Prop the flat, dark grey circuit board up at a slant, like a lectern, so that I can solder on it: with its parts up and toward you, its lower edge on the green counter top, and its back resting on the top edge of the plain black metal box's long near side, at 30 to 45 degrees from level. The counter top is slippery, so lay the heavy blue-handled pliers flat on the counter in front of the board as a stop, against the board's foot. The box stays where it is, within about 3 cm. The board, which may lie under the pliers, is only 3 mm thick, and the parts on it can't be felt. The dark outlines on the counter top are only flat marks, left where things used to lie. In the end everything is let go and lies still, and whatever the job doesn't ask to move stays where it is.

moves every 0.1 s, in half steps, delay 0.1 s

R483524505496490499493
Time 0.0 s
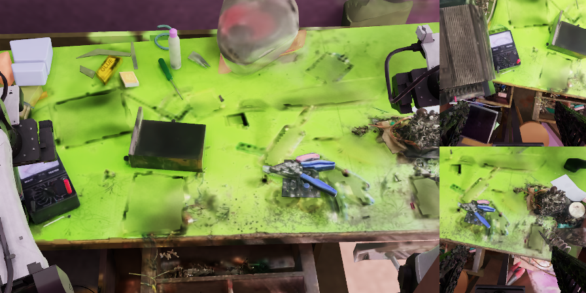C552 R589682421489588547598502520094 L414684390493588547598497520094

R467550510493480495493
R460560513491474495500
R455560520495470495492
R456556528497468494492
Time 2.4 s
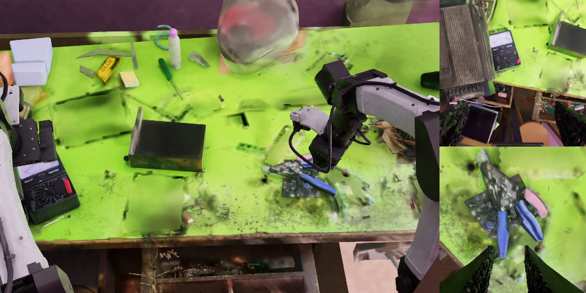C552 R554742431484598509556501583036 L414684390493588547598497520094

R488536500
R489532498
R491528497
R491528495
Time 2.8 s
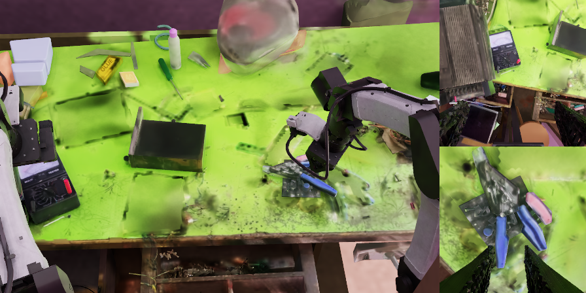C552 R553746431484598510555500583036 L414684390493588547598497520094

R491528494
R493528493
R495522493
R495516493
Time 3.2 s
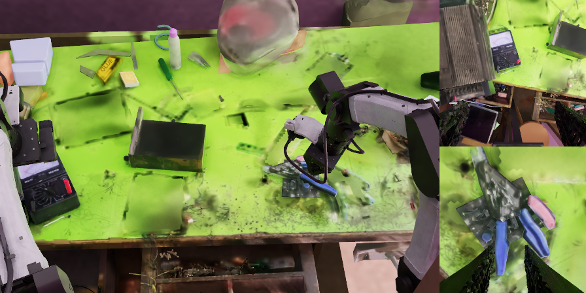C552 R552748431484598511554500584036 L414684390493588547598497520094

R497514492
R497512492
R496512491
R498514490
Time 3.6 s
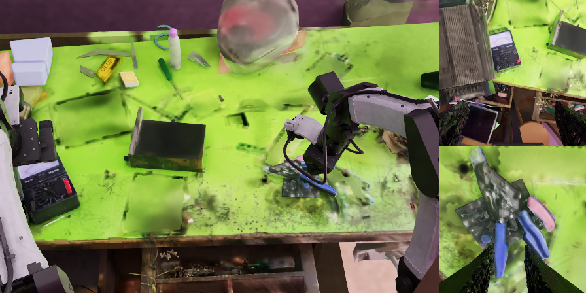C552 R552748432483598511554500584036 L414684390493588547598497520094

R498512490
R501508494
hold
hold
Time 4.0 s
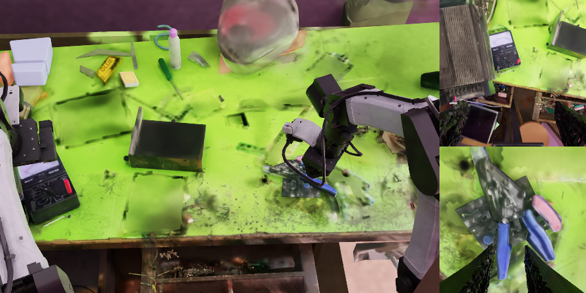C552 R551750431484598509554501584036 L414684390493588547598497520094

hold
R493506497
R487512496
R485520497
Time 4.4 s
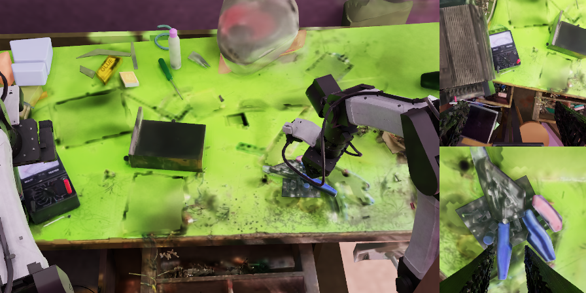C552 R551750430484598509555501584036 L414684390493588547598497520094

R487524498
R492526501
R495526505
R497526507
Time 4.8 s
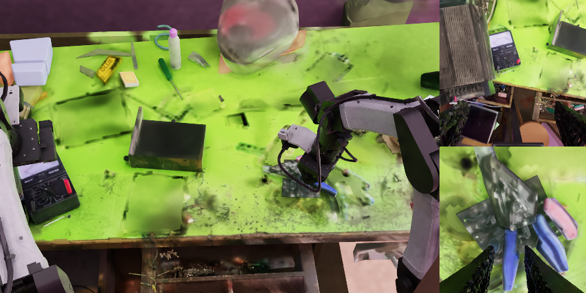C552 R550754429485599508554502584036 L414684390493588547598497520094

R497524507
R499518506
R499512504
R499506504
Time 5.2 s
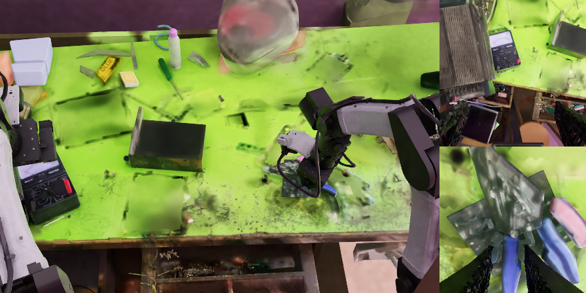C552 R550758429485599508555502584036 L414684390493588547598497520094

R499502504
R499502504
hold
R499502504502502502491
R498502502502502502491
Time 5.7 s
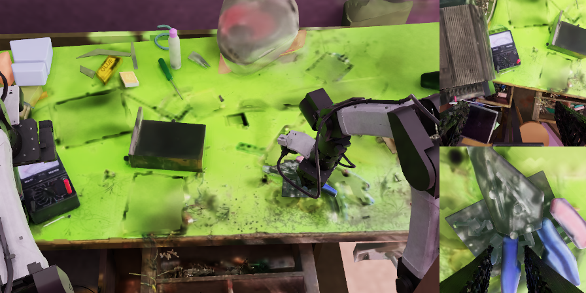C552 R550759429485598508555501584033 L414684390493588547598497520094

R498502500500500502482
R499502496500500502483
R499502496500500500486
R501502496500500500487
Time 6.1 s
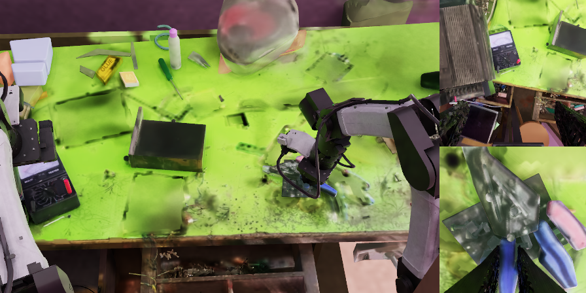C552 R549759430485598510555500583020 L414684390493588547598497520094

R501502496498500500491
R501502496498500500491
R501482496498500500491
R501464496
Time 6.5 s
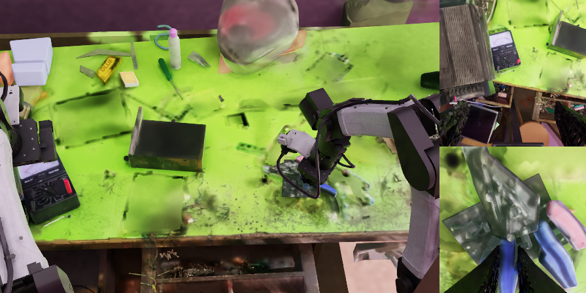C552 R549759430484598510555500583020 L414684390493588547598497520094

R499450496500484500490
R498438498500468502490
R498428500500454502490
R495418507503446506490
R488412514508440509490
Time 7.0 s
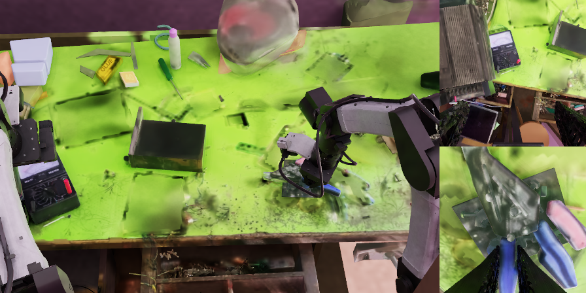C552 R550757427486599504545502589020 L414684390493588547598497520094

R490410514508438509490
R492424510506454509490
R491436508506470509490
R493448505504484509490
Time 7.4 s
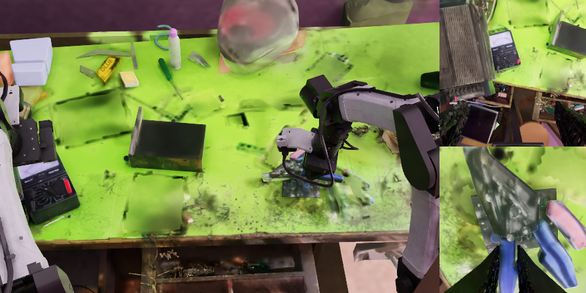C552 R549751429485599501522502598020 L414684390493588547598497520094

R493450507504490509490
R490450512506492511490
R490450514508494511490
R490456514508496511490
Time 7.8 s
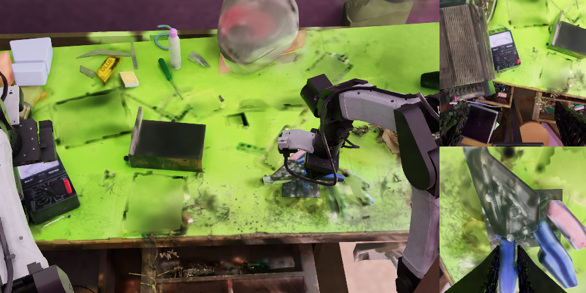C552 R549750428485599499517504598020 L414684390493588547598497520094

R494464509507498507490
R495476505505500505490
R496488503
hold
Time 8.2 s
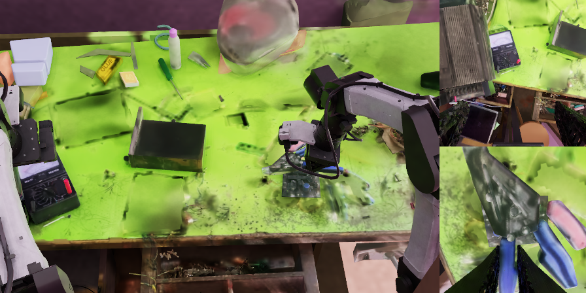C552 R548745429481598502516501599020 L414684390493588547598497520094

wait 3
R472496493
R444492483
R423486477
R410484471
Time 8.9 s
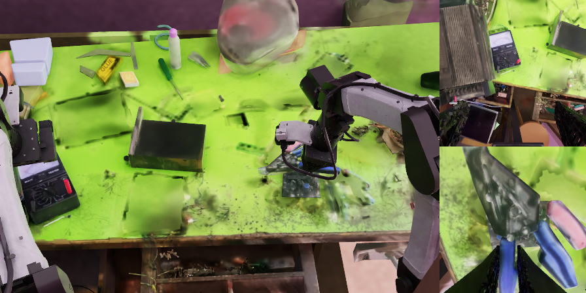C552 R544744428480598502515501599020 L414684390493588547598497520094

R414490471
R420496474497508494490
R424506473497510492490
R424516475496510491490
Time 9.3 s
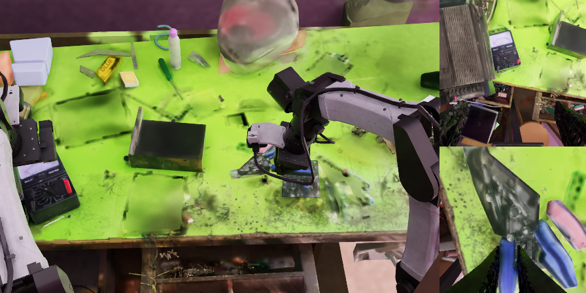C552 R529738423477597503512500599020 L414684390493588547598497520094

R426532472494510489490
R426538472494510489490
R426536474496510489490
R425532477498510488490
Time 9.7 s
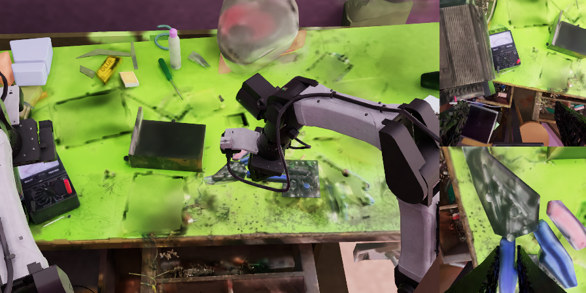C552 R515737417477597501512502599020 L414684390493588547598497520094

R421532477500510488490
R421534477500510488490
R423536477500510488490
R425538477500510488490
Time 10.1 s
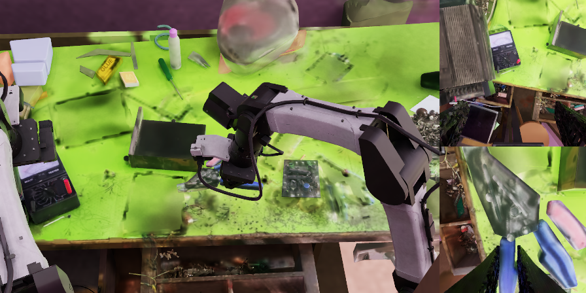C552 R501737412477597501512502599020 L414684390493588547598497520094

R425538477500510488490
R425540477502510487490
R426552474502510487490
R430564474502508487490
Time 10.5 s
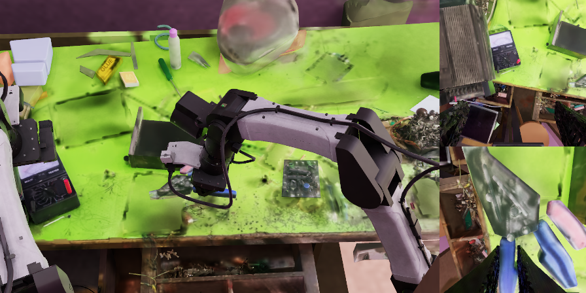C552 R487736407477597501513502599020 L414684390493588547598497520094

R435574475501508486490
R454590482502508487490
R472598489504508487490
R485598495504508489490
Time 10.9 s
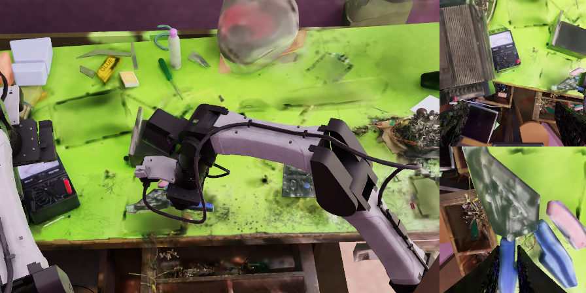C552 R477742402478598499513504599020 L414684390493588547598497520094

R486596502506508491490
R488598502506508491490
R490588502506506491490
R494584503507500493490
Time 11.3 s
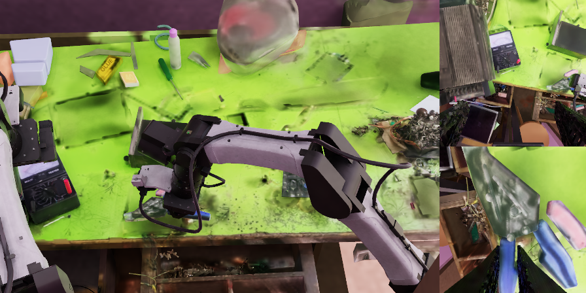C552 R476747401479598499515504599020 L414684390493588547598497520094

R496578503507496493490
R499578504507492493490
R497576505507488493490
R499576504507488493490
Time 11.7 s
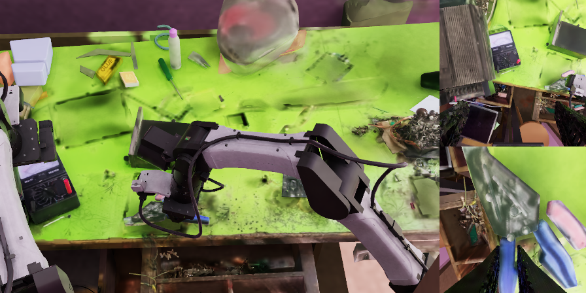C552 R475750400479598500513503599020 L414684390493588547598497520094

R501578504505492491490
R502580502505494491490
R503574504505496491490
R502568502505498491490
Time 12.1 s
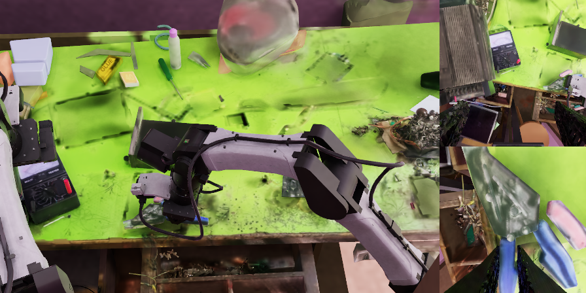C552 R475752401479598500510503599020 L414684390493588547598497520094

R502564502503498491490
R502562502503498491490
R502562502503498491490
R502562502503498491490
R504554501503498491490
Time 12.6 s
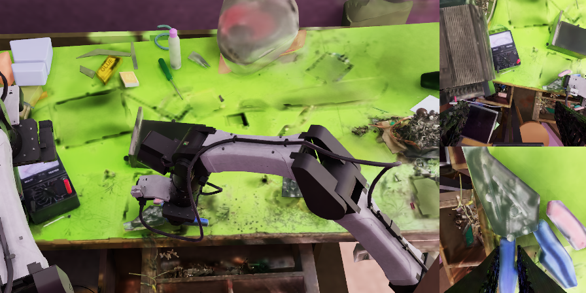C552 R474755401479598499510503599020 L414684390493588547598497520094

R506536501505498493490
R502512502
R502510502
R502510500
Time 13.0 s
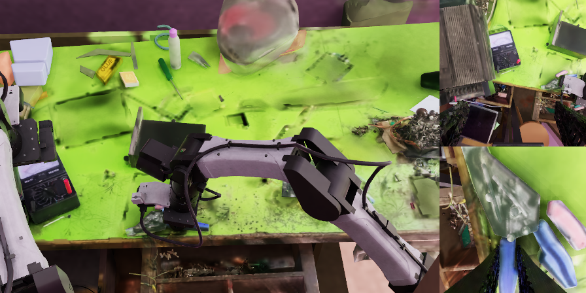C552 R475759401482598500509502600020 L414684390493588547598497520094

R502510500
R502510500
R502510500
R502510500
R502510500
R502510500
R502510500
R502510500
R502510500502500500514
R502510500500500500512
R504510499500500498509
R510510500
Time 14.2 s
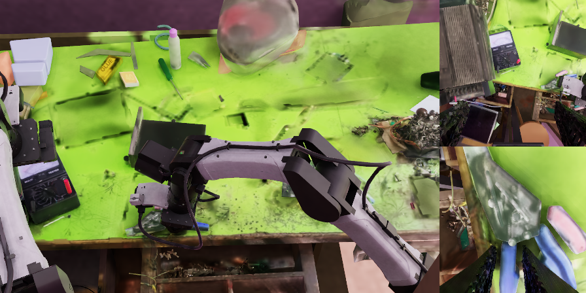C552 R473759401480598501508500600031 L414684390493588547598497520094

R512508500
R512508500
R512484500
R510458498
R510428498497518494500
R508396499497534494500
R520388511499548494500
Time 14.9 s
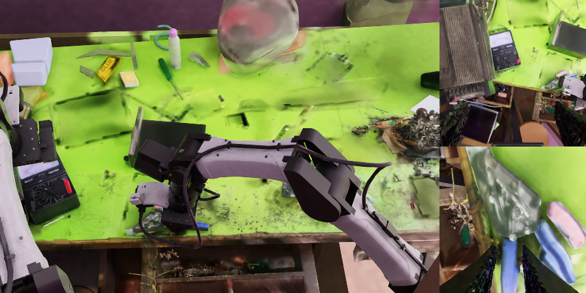C552 R474757401482598501511501599031 L414684390493588547598497520094

R540396517497558492500
R569420522494562491508
R580424528497564492508
R589420541500564498510
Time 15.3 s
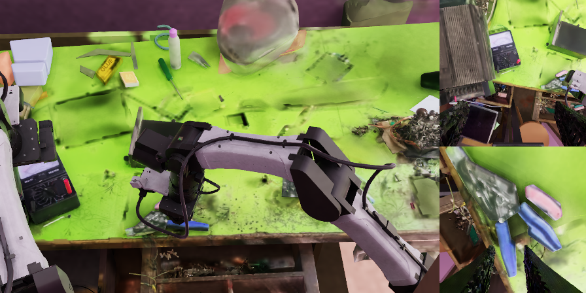C552 R478751403488599503533501594036 L414684390493588547598497520094

R593418544500564500506
R566422531503548504500
R564428529503546504507
R568436531500548502507
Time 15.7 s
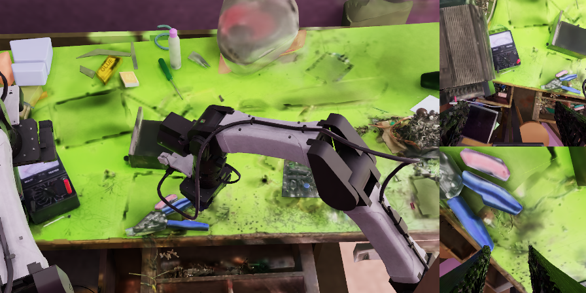C552 R491748410493600505557500582045 L414684390493588547598497520094

R557438522501540504500
R562436530503544504506
R571434534503548504506
R557434526503540504500
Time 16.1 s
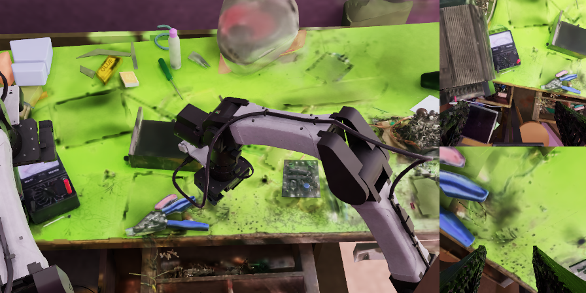C552 R501748413497600504571499570054 L414684390493588547598497520094

R562434530503542504506
R570436530503546504506
R562440519500538502500
R567438525501544504506
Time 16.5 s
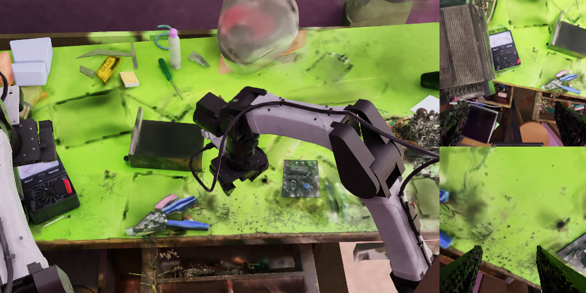C552 R510747419499600503584499555061 L414684390493588547598497520094

R572438528500546502506
R562442517500538502500
R567440523500542502506
R573442522498546502506
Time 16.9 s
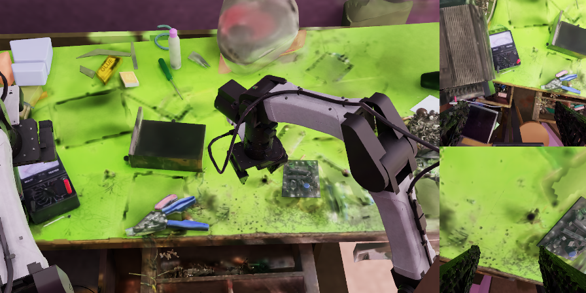C552 R520746424500600503593499538068 L414684390493588547598497520094

R561442512498538502500
R565448513498544502507
R568452514496548503507
R572464516496554503510
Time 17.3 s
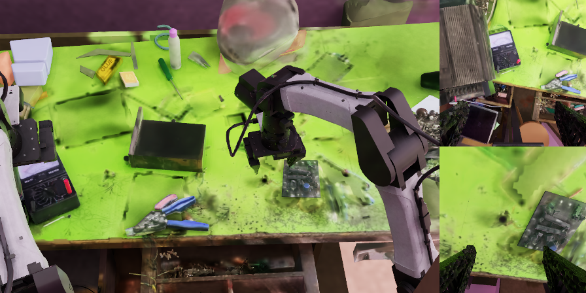C552 R529745429502600501598498519077 L414684390493588547598497520094

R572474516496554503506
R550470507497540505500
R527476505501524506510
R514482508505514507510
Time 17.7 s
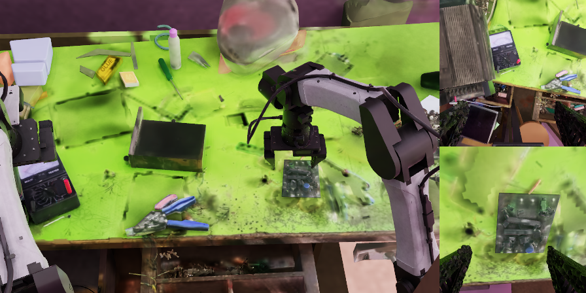C552 R541748432504600497600495497086 L414684390493588547598497520094

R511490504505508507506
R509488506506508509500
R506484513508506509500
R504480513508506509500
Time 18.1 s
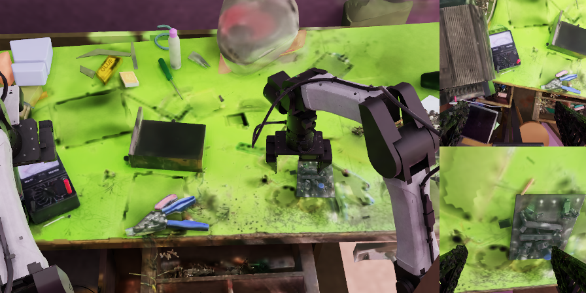C552 R543753432505600496600495494093 L414684390493588547598497520094

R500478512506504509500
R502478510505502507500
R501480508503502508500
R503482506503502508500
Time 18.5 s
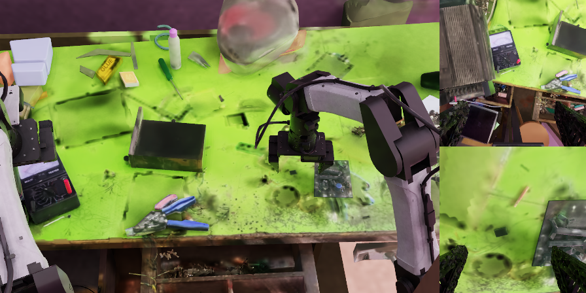C552 R545755433504600498600496493093 L414684390493588547598497520094

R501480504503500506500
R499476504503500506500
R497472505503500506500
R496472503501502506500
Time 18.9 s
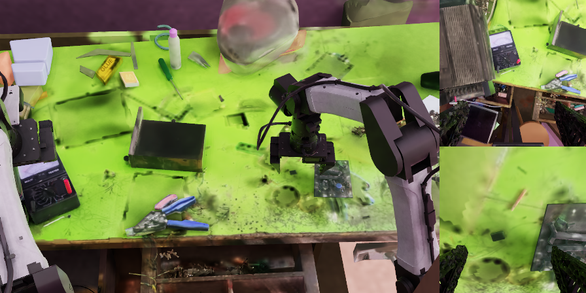C552 R545756434503600499600497493093 L414684390493588547598497520094

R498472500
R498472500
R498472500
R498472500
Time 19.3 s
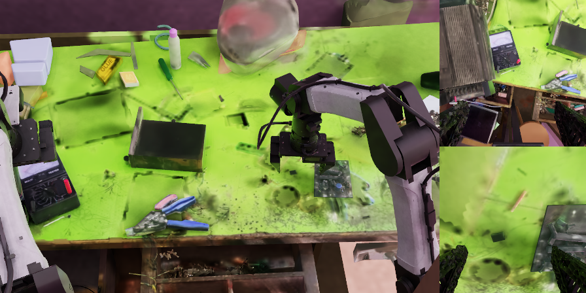C552 R545756434503600499600497492093 L414684390493588547598497520094

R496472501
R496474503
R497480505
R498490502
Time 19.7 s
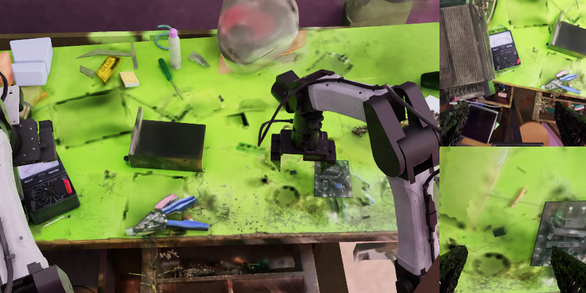C552 R545753434501600499600499492093 L414684390493588547598497520094

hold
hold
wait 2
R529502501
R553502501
